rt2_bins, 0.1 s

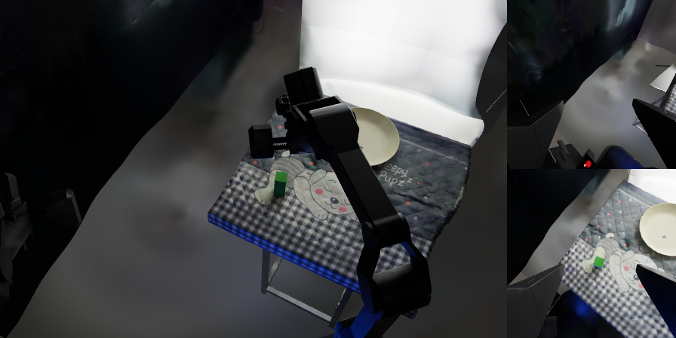R 395 -242 239, 54 1 -84, -12 -99 -9, 86. L 350 248 299, 78 -1 -63, -2 -100 0, 86. Camera -123 -13 959, 55 -16 -82, -28 -96 0

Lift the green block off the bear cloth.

0 133 128 112 130 146 121 0 128 128 128 128 128 128 0
